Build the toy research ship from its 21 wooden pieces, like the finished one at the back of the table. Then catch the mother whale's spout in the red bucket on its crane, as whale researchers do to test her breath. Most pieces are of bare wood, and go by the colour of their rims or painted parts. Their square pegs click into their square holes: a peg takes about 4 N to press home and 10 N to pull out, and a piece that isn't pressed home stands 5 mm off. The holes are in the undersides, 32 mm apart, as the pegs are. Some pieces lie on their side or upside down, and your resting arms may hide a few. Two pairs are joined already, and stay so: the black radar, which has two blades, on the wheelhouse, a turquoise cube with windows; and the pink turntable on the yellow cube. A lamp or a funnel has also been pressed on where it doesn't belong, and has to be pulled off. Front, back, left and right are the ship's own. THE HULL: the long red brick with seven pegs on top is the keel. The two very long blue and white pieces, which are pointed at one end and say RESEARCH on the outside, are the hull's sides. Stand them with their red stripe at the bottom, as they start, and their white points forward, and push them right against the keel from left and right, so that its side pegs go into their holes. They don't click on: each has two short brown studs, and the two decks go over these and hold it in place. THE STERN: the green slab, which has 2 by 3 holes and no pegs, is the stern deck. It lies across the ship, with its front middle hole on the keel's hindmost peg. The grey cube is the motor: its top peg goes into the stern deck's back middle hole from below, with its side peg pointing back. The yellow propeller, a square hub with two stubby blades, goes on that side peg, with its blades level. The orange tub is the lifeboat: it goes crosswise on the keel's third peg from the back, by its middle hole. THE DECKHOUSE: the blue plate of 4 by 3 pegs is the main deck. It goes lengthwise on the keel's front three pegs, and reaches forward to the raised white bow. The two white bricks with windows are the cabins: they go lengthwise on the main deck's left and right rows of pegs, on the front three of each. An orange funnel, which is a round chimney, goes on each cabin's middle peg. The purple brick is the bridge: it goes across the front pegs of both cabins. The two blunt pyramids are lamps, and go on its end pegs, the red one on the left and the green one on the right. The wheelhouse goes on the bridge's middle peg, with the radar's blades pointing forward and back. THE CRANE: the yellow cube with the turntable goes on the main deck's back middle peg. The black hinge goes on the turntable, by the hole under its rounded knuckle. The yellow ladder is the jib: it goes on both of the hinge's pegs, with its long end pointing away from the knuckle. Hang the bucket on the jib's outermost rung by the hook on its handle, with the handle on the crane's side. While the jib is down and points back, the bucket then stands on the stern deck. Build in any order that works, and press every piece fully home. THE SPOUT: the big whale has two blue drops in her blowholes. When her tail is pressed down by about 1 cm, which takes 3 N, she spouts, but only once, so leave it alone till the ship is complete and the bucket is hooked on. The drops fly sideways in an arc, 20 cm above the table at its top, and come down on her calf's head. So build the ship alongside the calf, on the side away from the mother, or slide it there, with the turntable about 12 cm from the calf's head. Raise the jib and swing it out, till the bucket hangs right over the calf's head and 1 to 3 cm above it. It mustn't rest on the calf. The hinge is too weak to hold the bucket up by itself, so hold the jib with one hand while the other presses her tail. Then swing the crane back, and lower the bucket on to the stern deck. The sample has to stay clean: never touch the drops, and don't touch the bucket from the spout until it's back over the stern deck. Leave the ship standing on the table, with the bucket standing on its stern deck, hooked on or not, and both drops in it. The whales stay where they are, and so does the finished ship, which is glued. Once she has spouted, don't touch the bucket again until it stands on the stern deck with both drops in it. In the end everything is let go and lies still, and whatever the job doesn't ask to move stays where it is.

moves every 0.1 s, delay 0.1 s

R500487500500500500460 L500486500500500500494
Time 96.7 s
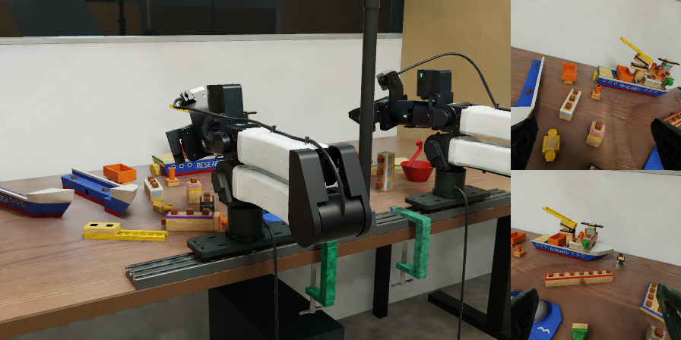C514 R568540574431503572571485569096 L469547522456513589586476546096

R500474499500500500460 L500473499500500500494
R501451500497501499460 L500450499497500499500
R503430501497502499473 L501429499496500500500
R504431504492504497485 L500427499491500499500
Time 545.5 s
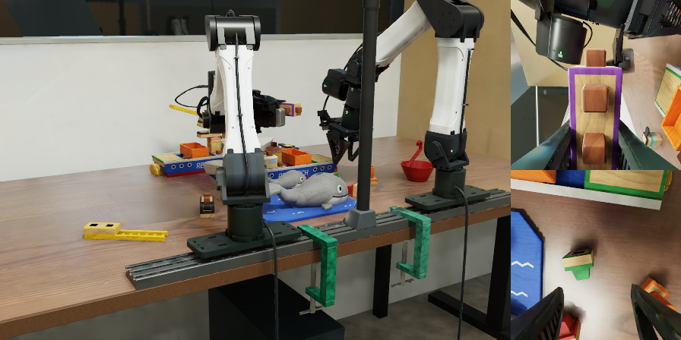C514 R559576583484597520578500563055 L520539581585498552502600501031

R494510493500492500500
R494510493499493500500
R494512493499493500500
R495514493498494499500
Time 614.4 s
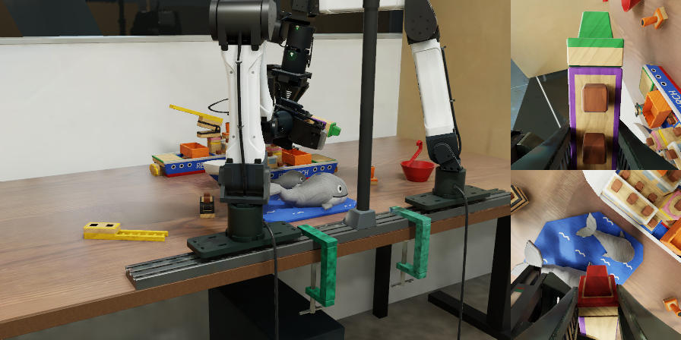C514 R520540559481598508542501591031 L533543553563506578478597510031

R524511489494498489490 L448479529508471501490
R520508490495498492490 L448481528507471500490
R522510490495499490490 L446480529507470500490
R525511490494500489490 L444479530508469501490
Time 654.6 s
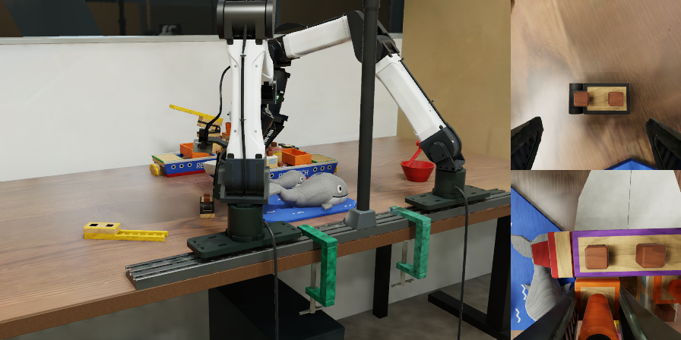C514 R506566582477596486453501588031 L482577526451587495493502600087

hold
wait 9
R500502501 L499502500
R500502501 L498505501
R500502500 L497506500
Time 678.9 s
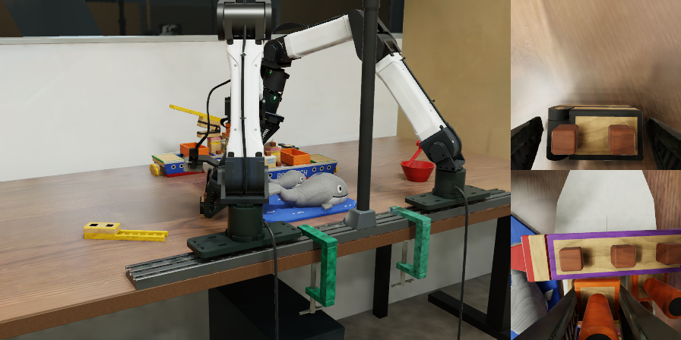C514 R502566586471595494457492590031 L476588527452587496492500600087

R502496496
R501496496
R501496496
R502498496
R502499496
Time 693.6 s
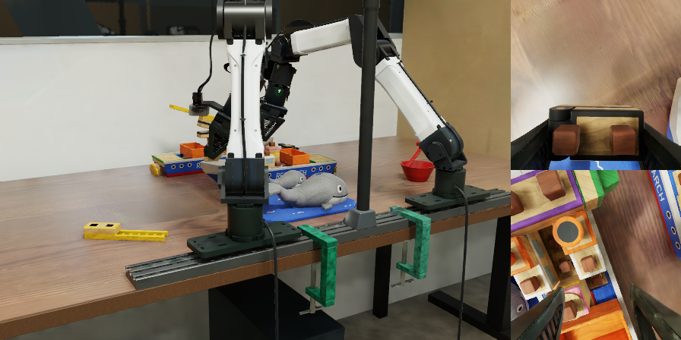C514 R508563605469595503491494599054 L480558545454589506511499599063

R513477515503513506500 L514482527499513498490
R514477516503514506489 L516487528498515498490
R513476519503516508489 L519490531497517498490
R515476521503517508495 L521489535497518498490
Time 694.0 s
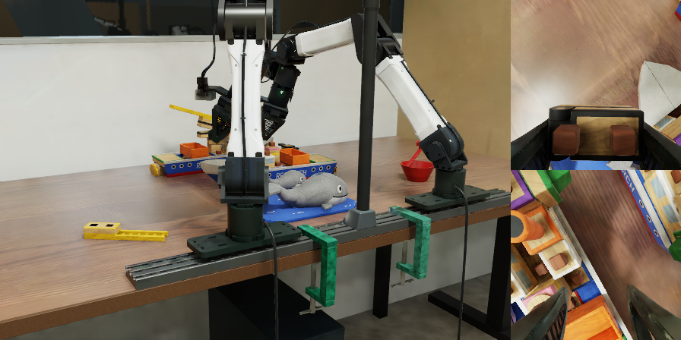C514 R510564611466594509503492600046 L483552553456589511523499597063

R519476524503519508500 L523492538498520498490
R519475525504520509500 L525495540498521499490
R518475521504518509500 L524499534497520499490
R520475521504518509500 L526501535497521499490
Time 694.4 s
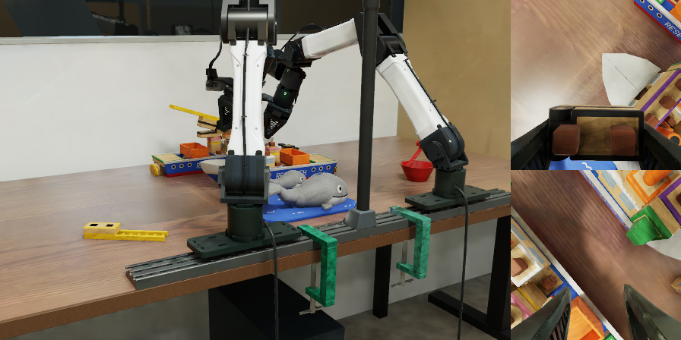C514 R513564620463591519523489597043 L489548565460590519542499591063

R521476522504519510500 L527502538498522499490
R519476519503518509500 L525503536499520500490
R522479520503519509500 L528505536499521500490
R522480522504520510500 L530505537499522501490
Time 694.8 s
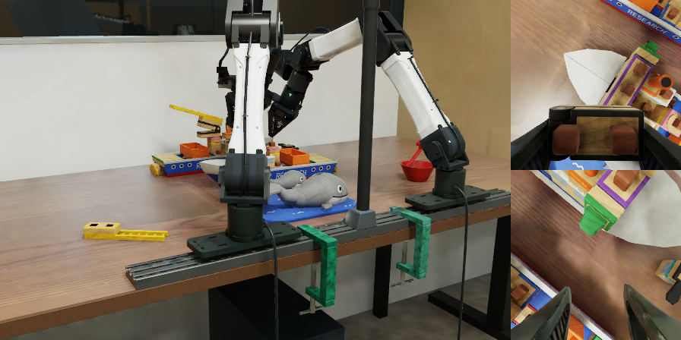C514 R517564627461588528538488592043 L494548574464590525556499583063

R521480518503517509500 L527504534500519500490
R524482518503518510500 L530506533500520501490
R525483521504519512500 L532507535500522501490
R523483516503517510500 L529506530500519501490
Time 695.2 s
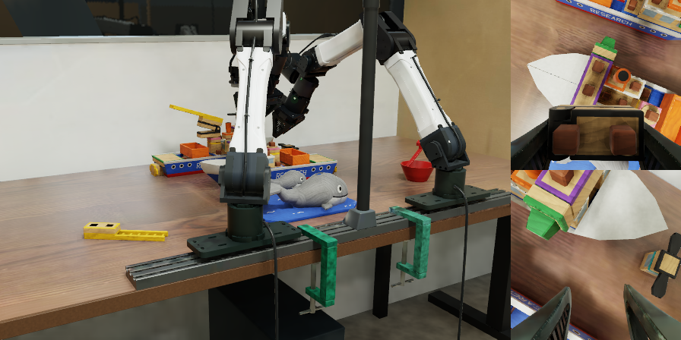C514 R521566634459583537554489584043 L500548584468589532570499572063

R527487516503518510500 L531509530499521501490
R527489517504519512500 L532509532500522502490
R524488513503516510500 L529508527501519501490
R526489512502516510500 L527513519500516501490
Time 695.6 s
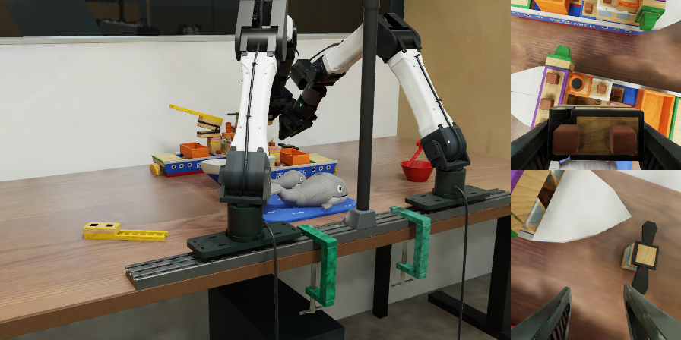C514 R527570640459579546568492573043 L507549593473588539582500558063

R523487512504515510500 L524514515500513501490
R523489511503514510500 L522515514500511501490
R520486508503511508500 L519515510499509501490
R514485507503509506500 L517516507498507500490
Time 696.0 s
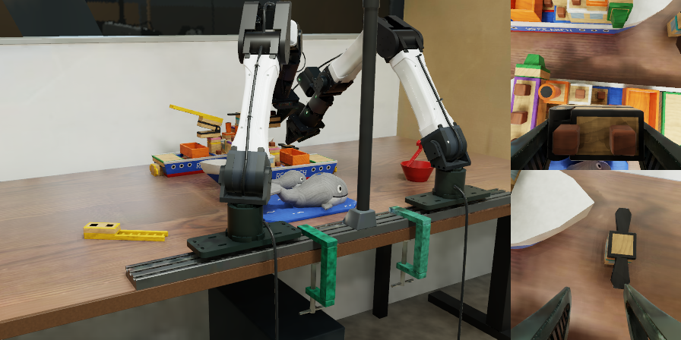C514 R533575645460574554578497562043 L512552597476587544588500548063

R509486506502506505500 L514516505498505499490
R506487506502505504500 L513517504498504499490
R506490507502504503500 L513519502498503499490
R506494508502504503500 L513521500498503500490
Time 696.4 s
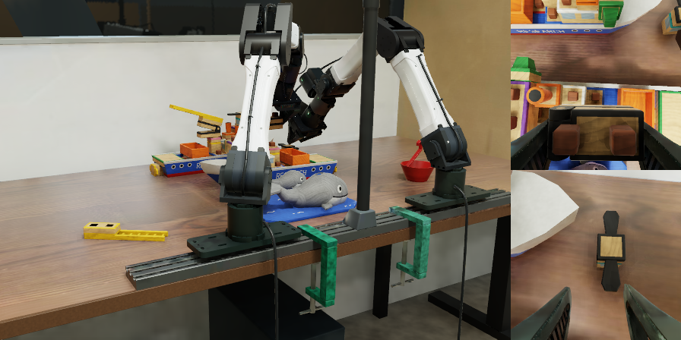C514 R533574646460573556581498559043 L513552599477586545589500546063

R507497508501504503500 L512523498497503500490
R507501508500504502500 L511522497496502500490
R507500507500504502500 L510518499497502500490
R506496506501503502500 L509516499497502500490
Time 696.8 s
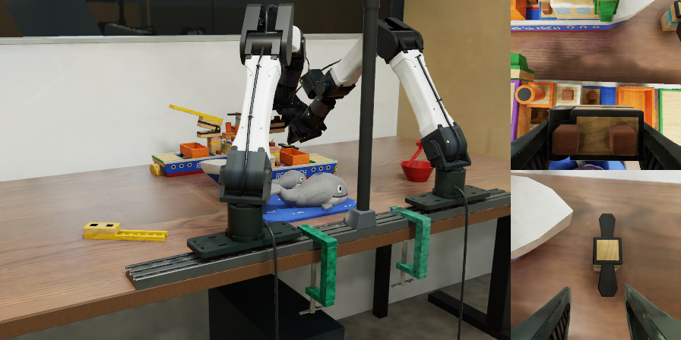C514 R533575647461572557582499558043 L514555599477586545589500545063

R505491506501502502500 L509516499497502500490
R506491505 L508516499497502500490
R506491505 L508516499497502500490
R505491504 L508516499497502500490
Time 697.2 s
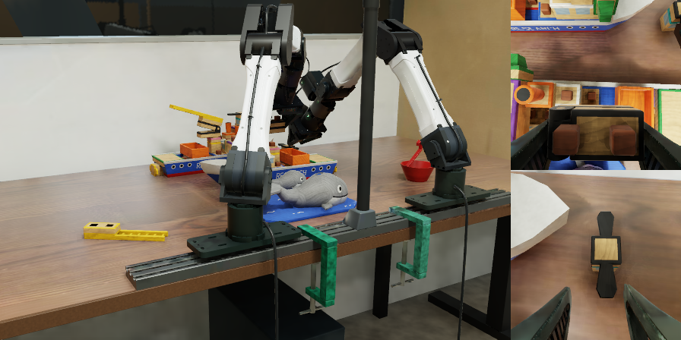C514 R534576648461572558582499557043 L515555599478586545589500545063

R503491503 L507514498497502500490
R501491502 L505510499
R500491501 L502504500
R499492501
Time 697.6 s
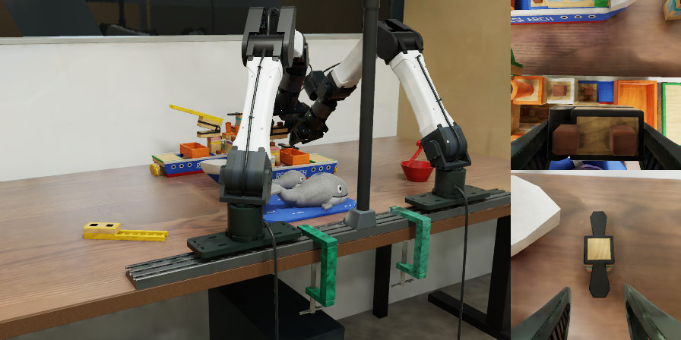C514 R535576649461572558583500556043 L516559598478587543590501544063

R499492501
R499491501
R499492501
R499493501
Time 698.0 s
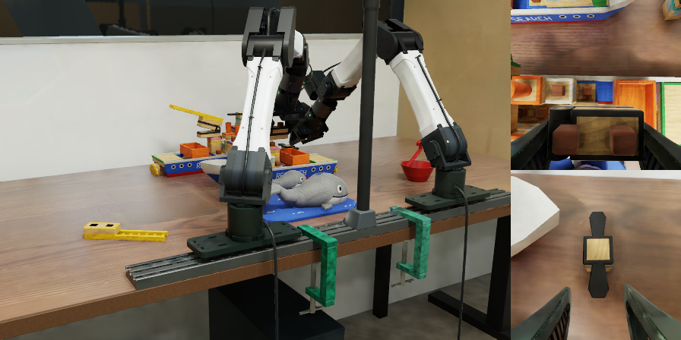C514 R535576649462572558583500555043 L517559598478587543590501544063

R499493501
R500493501
R500494501
R500496500
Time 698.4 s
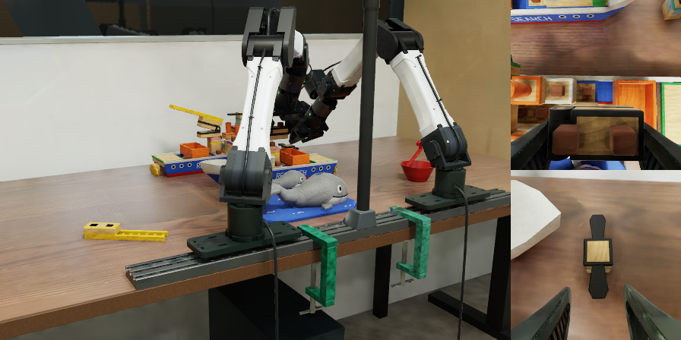C514 R535574649461571559583500555043 L517559598478587543590501543063

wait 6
R500502499
hold
L501500500
L502501499
L503502499
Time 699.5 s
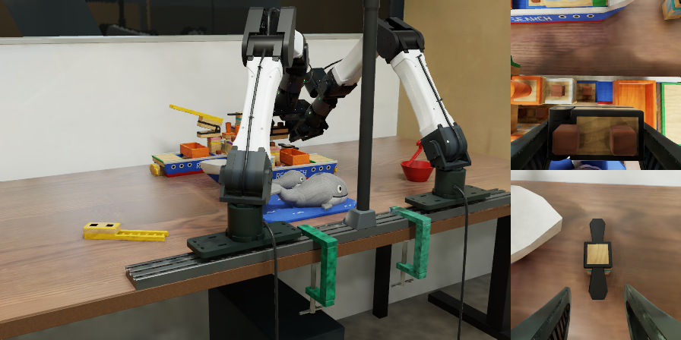C514 R535574649461571559583500555043 L517559598478587543590501543063

L504502498
L504501499
L505501499
L504500500
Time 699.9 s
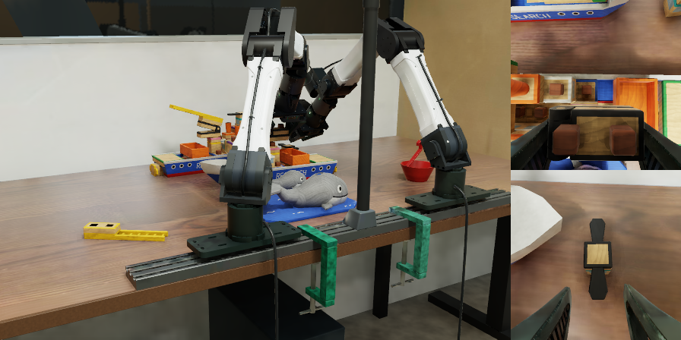C514 R535574649461571559583500555043 L517560598478588543590501543063

L503500500
L502500499
L502500499
L502499499
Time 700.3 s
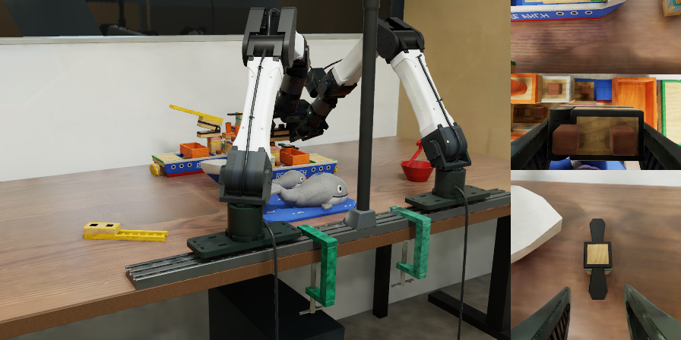C514 R535574649461571559583500555043 L517560598479588543590501543063

L502498500
L502498500
L501498500
hold
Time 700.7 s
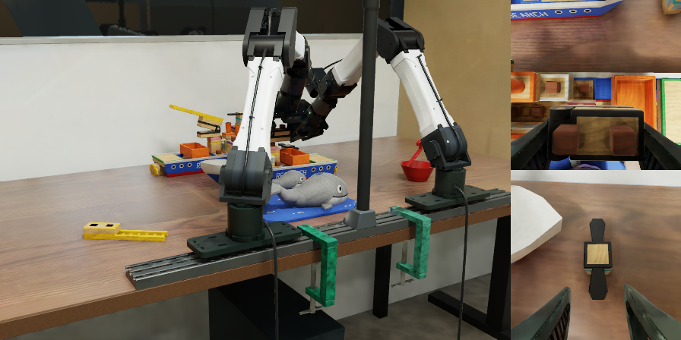C514 R535574649461571559583500555043 L518561598479588543590501543063

hold
hold
hold
hold
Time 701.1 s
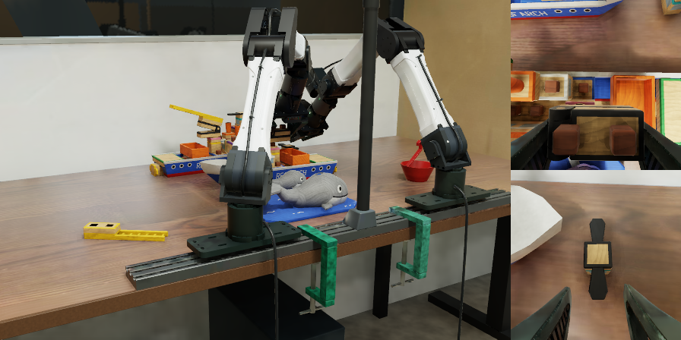C514 R535574649461571559583500555043 L518561598478588543590501543063

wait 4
L500499501
hold
L500500501
hold
L500501502
L500501502
L500502502
L500502502
L500503502
L500503502
L500504502
L500505501
L500506501
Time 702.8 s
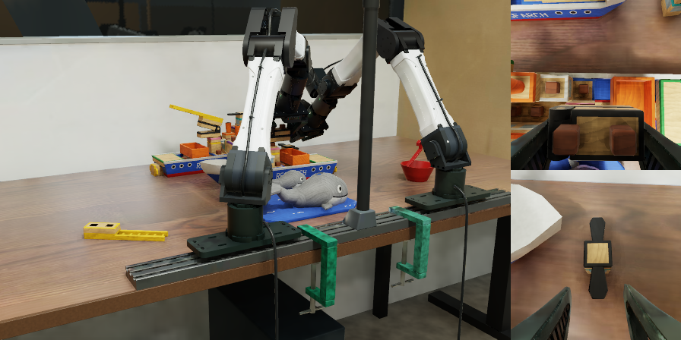C514 R535574649461571559583500555043 L518560598479587544590500543063

L500508500
L500508499
L499509499
L499509498
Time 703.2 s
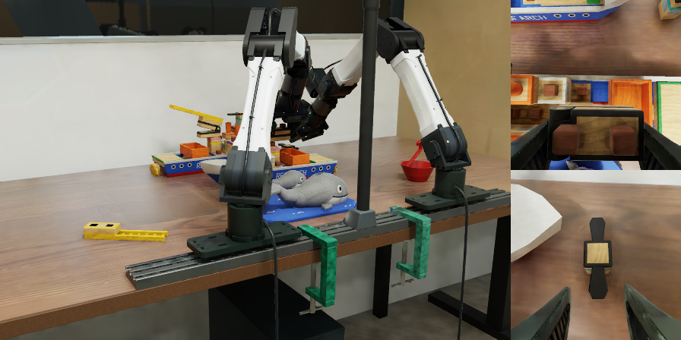C514 R535574649461571559583500555043 L518560599479587545590500543063

L499509498
L499509498
L499509498
L499507498
L499505499
L500505499
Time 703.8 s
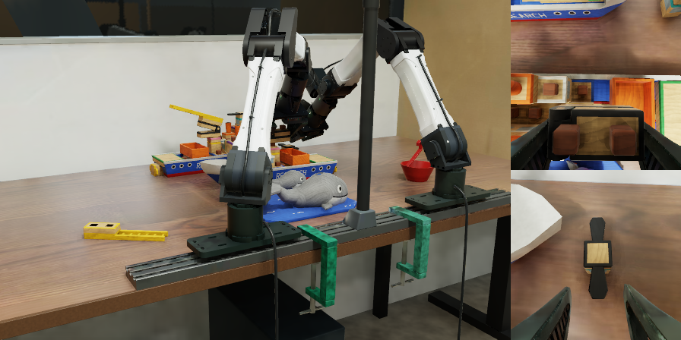C514 R535574649461571559583500555043 L518561598479587544590500543063

L500505499
L500505499
L500504499
L500501499
L499496500501500500490
L499496500
L499496499
L499497498
L499497497
L500497497
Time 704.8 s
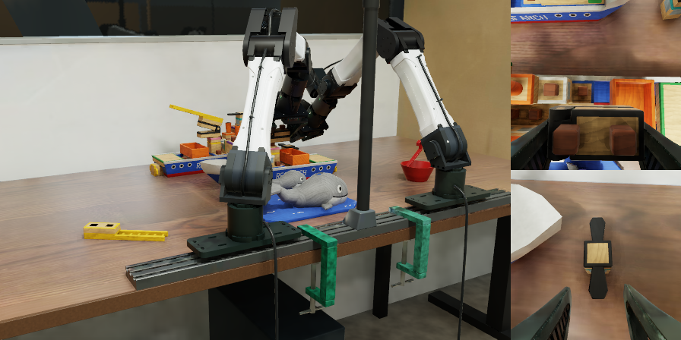C514 R535574649461571559583500555043 L518561599478586545590500544063

L500497497
L499497497
L500497497
L500497497
L500497497
L500497497
L499497497
L500496497
L500494497
L499493497
L499492497
L499492497
L500492497
L500492497
L500492497
L499492498
L499492498
L499492498
L499492498
L500492498
L501492499
L501491500
L501492500
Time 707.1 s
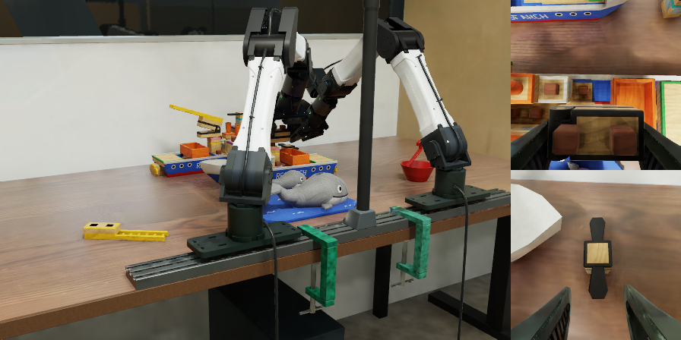C514 R535574649461571559583500555043 L518561598478587544590501543063

L501492501
L501492501
L501492502
L501493503
L501493505
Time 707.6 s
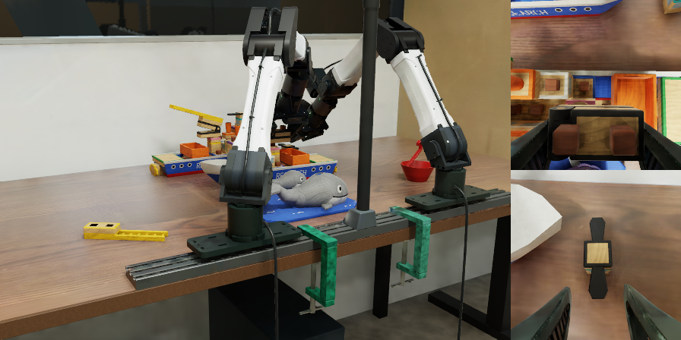C514 R535574649461571559583500555043 L518561597478587543590501543063

L500493506
L500493506
L500493508
L500494508
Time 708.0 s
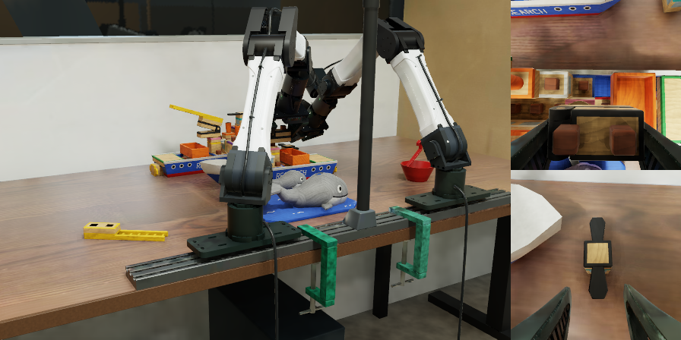C514 R535574649461571559583500555043 L518561597479588543590501543063

L500495508
L499497507
L499498507
L499498507
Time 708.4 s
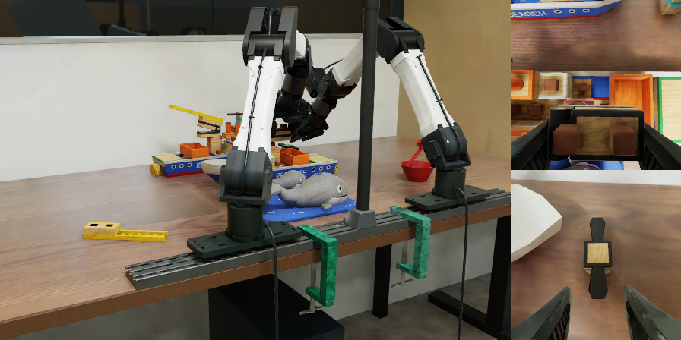C514 R535574649461571559583500555043 L519560598479587544590500543063

L499500505
L498503504
L498504503
L498504502
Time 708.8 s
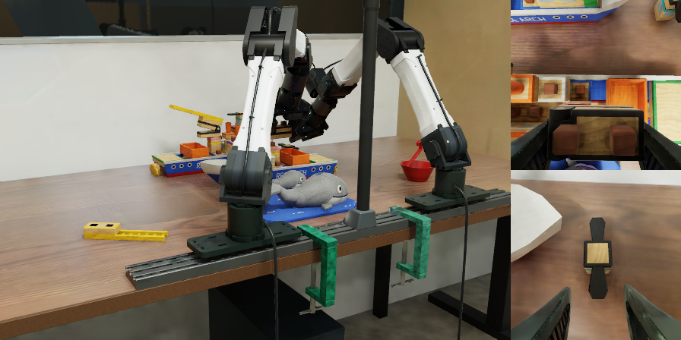C514 R535574649461571559583500555043 L519558599480587546590499543063

L498506501
L498506501
L498506500
L498506500
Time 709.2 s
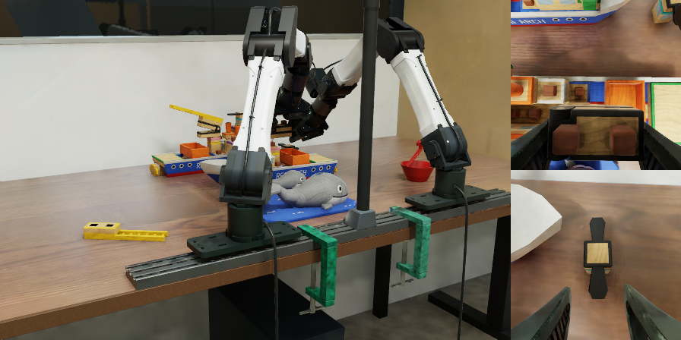C514 R535574649461571559583500555043 L519558599480586546590499543063

L498503500
L498501500
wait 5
L500502499499500500490
L500503498
L499504497498499500490
L499504496
L499505496497499500490
L498505495497500501490
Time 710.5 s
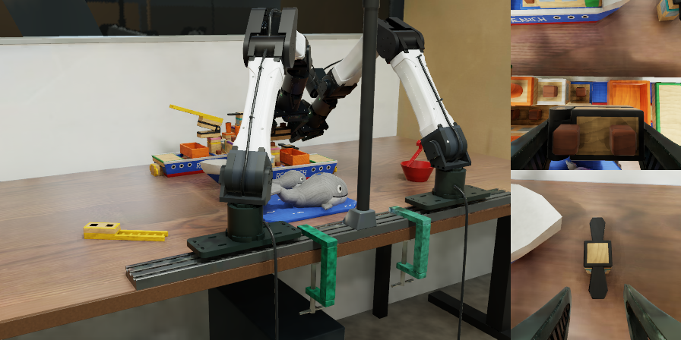C514 R535574649461571559583500555043 L518560599479587545590500543063

L499504496
L499502497
L499501497
L500501497
L499502497
L499501498
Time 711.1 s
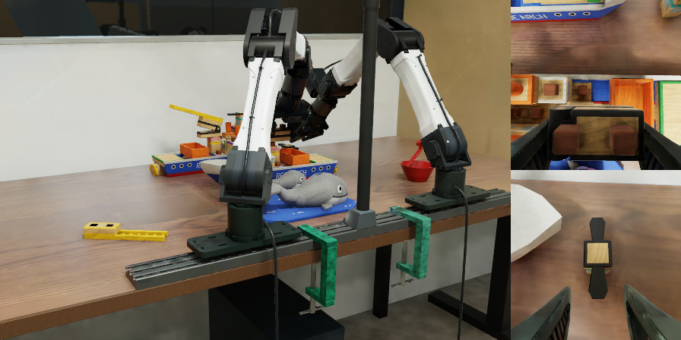C514 R535574649461571559583500555043 L518560599478587544590501543063

L500501498
hold
hold
hold
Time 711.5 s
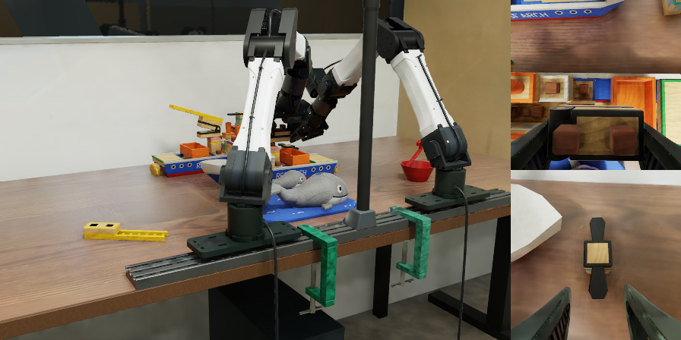C514 R535574649461571559583500555043 L518561598478588543590502543063

L500501500
L500502500
L500502499
L500503499499500500490
L500504499
L500504499
L500505499
L500506499
L500507499498500500490
L500507499
L500507500
L500507500
L500506500
L500507500
L500506500
L500507500
L500506500
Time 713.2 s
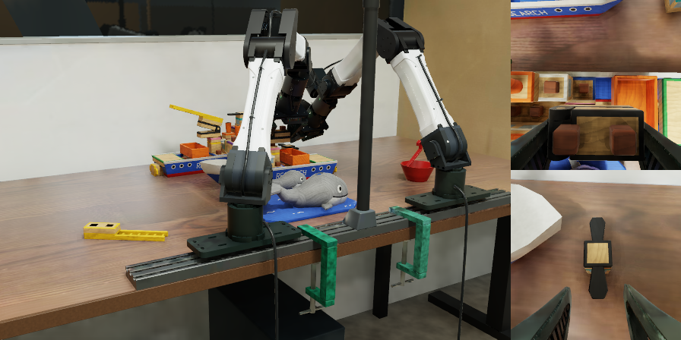C514 R535574649461571559583500555043 L518562598478588542590502543063

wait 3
R499502502
R498504504501501500500 L500502500501499499490
R497505505 L500503500
R497507507 L499504499502500498490
R497510509 L500505498503500498490
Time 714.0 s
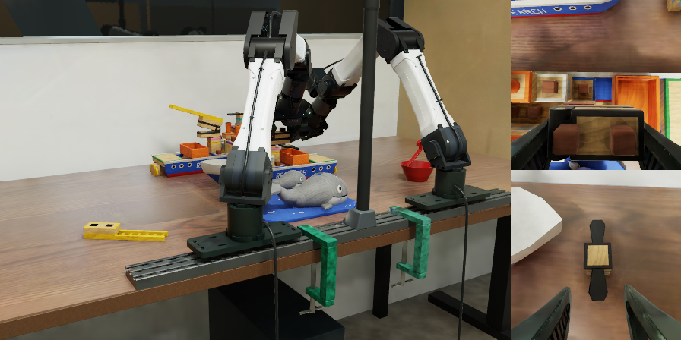C514 R535574649461570559583500555043 L518563599478588542590502543063

R496509510500501501500 L500504497502500498490
R494506512 L500503496
R493502513502501502500 L500506495499500498490
R492501513502501502500 L500508494
